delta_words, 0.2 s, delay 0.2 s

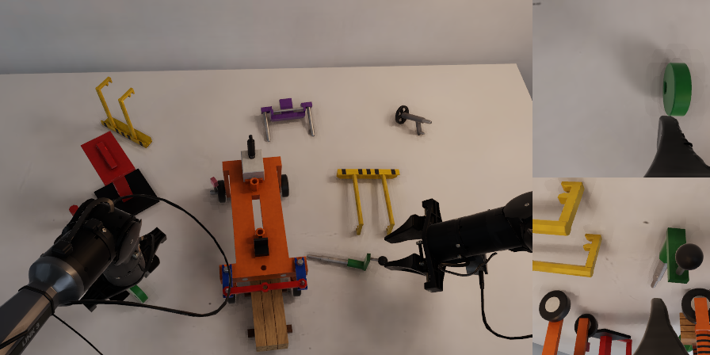R 208 730 319, -64 75 13, -13 6 -99, 39. L -210 720 268, -11 99 10, 64 0 77, 35. Camera 813, 0 84 54, 100 0 0

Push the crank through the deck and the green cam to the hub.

R right 2 down 6 away 2 tipnear 4 cw 3 close 1 L right 0 open 1
